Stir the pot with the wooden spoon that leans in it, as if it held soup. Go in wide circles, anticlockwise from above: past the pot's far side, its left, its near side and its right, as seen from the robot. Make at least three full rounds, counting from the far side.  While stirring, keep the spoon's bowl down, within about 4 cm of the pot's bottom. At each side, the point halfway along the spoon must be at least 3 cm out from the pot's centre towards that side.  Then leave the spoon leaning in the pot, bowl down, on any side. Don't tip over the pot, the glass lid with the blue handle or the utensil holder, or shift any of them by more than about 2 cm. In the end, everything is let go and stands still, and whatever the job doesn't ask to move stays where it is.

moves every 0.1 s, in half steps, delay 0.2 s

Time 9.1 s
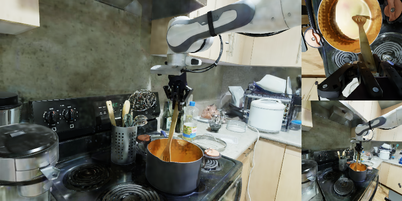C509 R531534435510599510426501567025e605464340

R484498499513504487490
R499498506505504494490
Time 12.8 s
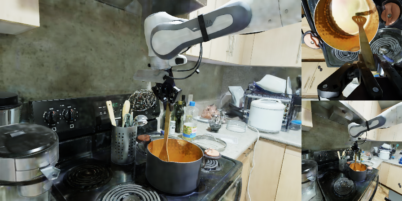C509 R522533428522594524426500568025e601465337

R581496396
R621496431
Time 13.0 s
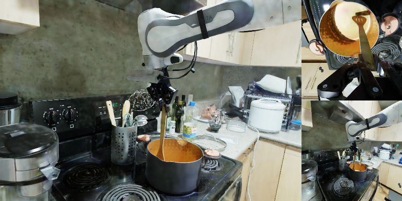C509 R519533418523595523427501568025e603464335

R642498461
R637502507
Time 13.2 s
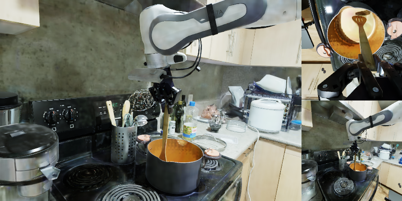C509 R525532413523595522427502569025e609462332

R623508544
R578512581504494505490
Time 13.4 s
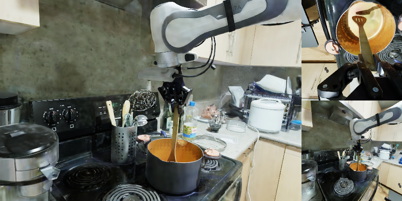C509 R532531412524595521428502570025e614460329

R536516604504492505490
R480516604502492503490
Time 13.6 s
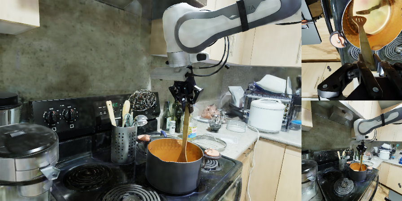C509 R542531416524595521429502571025e619460328

R435514602503492500490
R391510575501492502490
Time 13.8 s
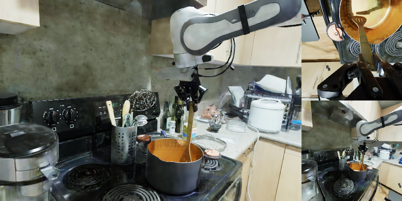C509 R546531423523595521429501571025e619460329

R364510547501492502490
R363510500500492503490
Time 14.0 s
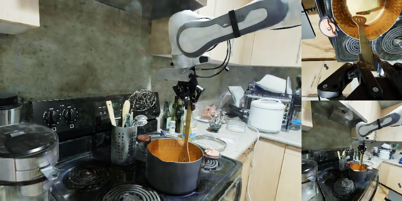C509 R543531430523595522429501570025e615461332

R370506460498494501490
R409500416
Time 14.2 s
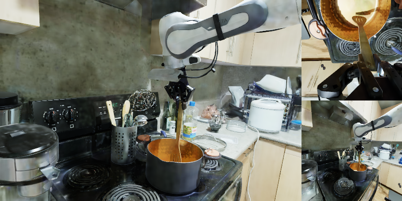C509 R531533433523594524427500569025e606463337

R444494389
R499494384
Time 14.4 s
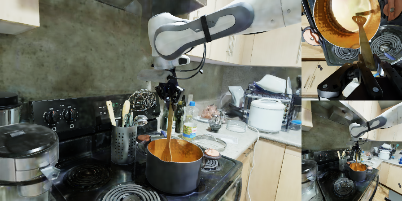C509 R523533429523594524426501568025e602465337

R544494384
R594496409
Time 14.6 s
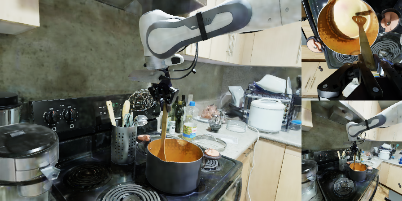C509 R519533423523594524426501568025e601465336

R627498432
R640500477
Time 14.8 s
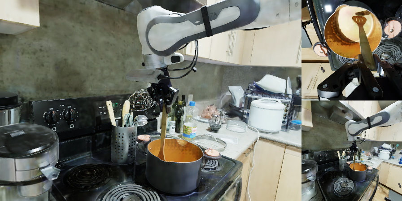C509 R520533416523595523427502568025e604463334

R639504513
R607508556502498506490
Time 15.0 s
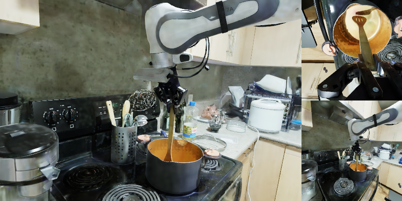C509 R531531412524595522428503569025e613461330

R573512587502494506490
R517514603504492505490
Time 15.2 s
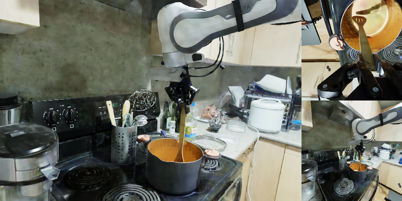C509 R541531415525595521429503571025e618460328

R474514609502490503490
R422512592504492502490
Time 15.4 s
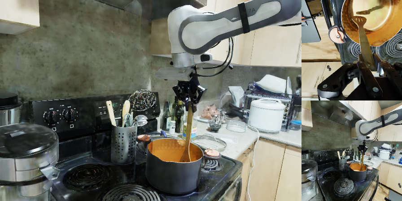C509 R545531420524595521429502571025e620460329

R385510574501492502490
R365512532500494503490
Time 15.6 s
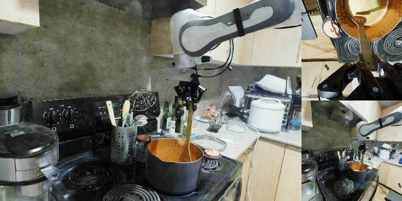C509 R545531427523595522429501570025e617460331

R359510495500494503490
R383504457497494502490
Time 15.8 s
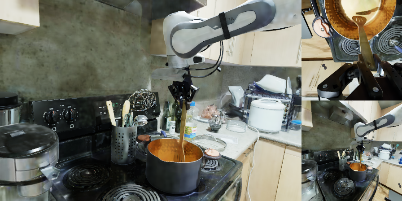C509 R538532432523595523429500570025e610462335

R409498432
R453494430491500507490
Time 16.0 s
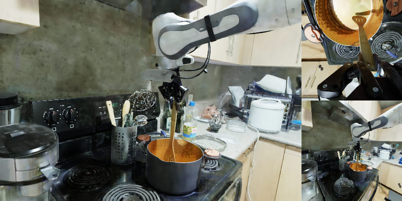C509 R528533432522595524427500568025e604464337

R488492439487502513490
R529496462479502522490
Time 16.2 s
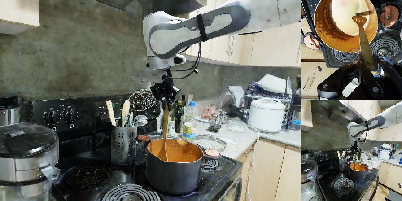C509 R520533426522595523426501567025e601465337

R558500477472502527490
R588512500466500534490
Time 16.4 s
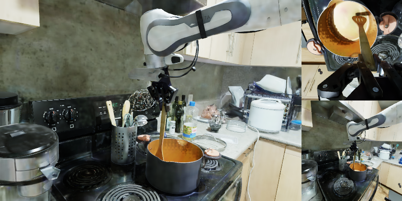C509 R519533423519596519427501568025e602465337

R603522518461498541490
R608540538458496548490
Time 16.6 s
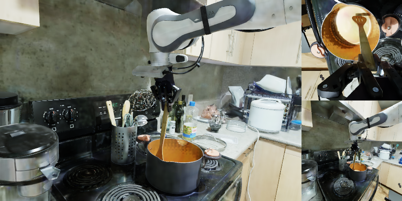C509 R523533423515598513428502569025e604464337

R607554549458496550490
R597574556458496553490
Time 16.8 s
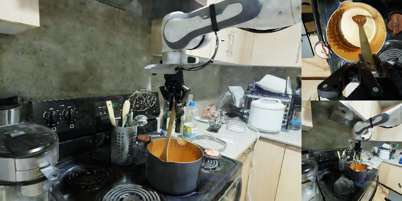C509 R533535426504600498428504569025e609463338

R587586559458498553490
R570598560460498549490
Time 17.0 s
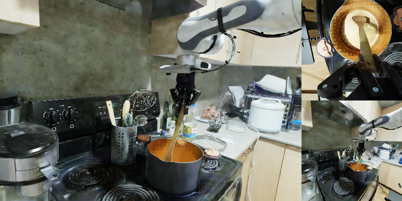C509 R540538430495599489428504569025e611463339

R560604557460498544490
R541602549465498537490
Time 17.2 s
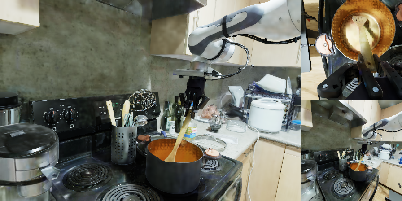C509 R547543434481596478427502569025e612464343

R527594545469498532490
R514576537476498524490
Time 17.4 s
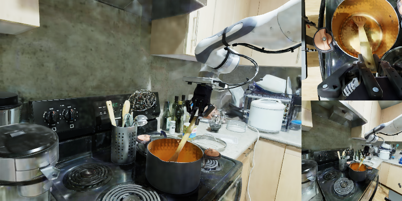C509 R553551438471590468427501569025e610466348

R508562529480498520490
R500544520488498514490
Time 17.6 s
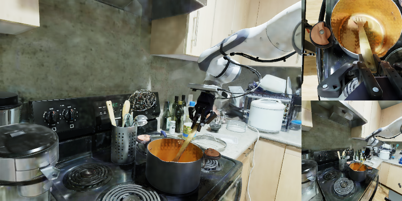C509 R556560441463583459427501568025e607470356

R497530512493500511490
R498514507496500508490
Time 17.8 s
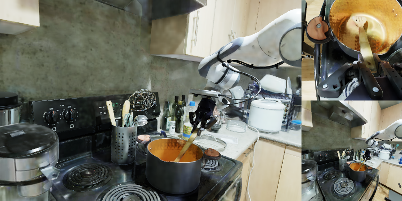C509 R556565443460580456427501568025e606473361

R498502504
R500496503
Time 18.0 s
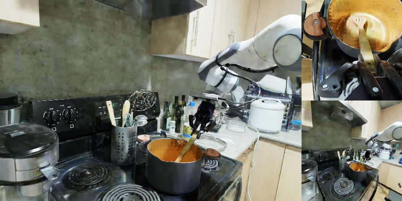C509 R556567443460580455427501568025e605475363

R501496502
R501496502
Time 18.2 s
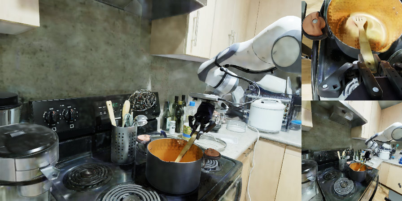C509 R556567444459579454426501568025e604475363

hold
hold
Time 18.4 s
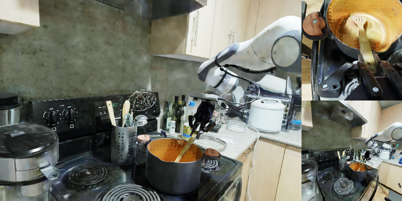C509 R556567444459579454426501568025e605475363

hold
hold
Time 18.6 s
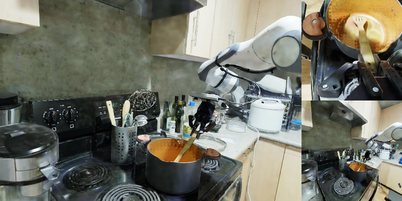C509 R556566444458579454426500568025e605475363

hold
hold
